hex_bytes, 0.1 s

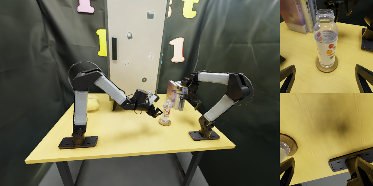R 397 419 728, -1 100 -4, 97 0 -25, 98. L 141 403 659, 80 36 48, 51 2 -86, 96. Camera 557, 3 40 91, 100 -7 0

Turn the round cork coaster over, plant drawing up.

8008008008008008000008078077F8800800800025
